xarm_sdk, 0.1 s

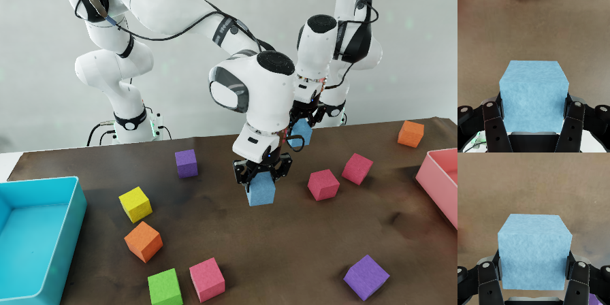R 496 -1 142, 1 0 -100, 7 -100 0, 61. L 281 169 126, 0 0 -100, 11 -99 0, 61. Camera 963 -139 728, -71 9 -70, 12 99 0
right.set_servo_cartesian([496.1, -0.8, 141.9, -180.0, -0.4, 4.3])
right.set_gripper_position(596)
left.set_servo_cartesian([281.1, 168.8, 126.2, -179.8, 0.2, 6.2])
left.set_gripper_position(595)

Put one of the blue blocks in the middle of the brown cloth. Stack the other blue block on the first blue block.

right.set_servo_cartesian([526.8, 30.5, 135.8, -180.1, -0.4, 0.6])
right.set_gripper_position(211)
left.set_servo_cartesian([281.1, 168.7, 126.3, -179.7, 0.2, 6.2])
left.set_gripper_position(207)
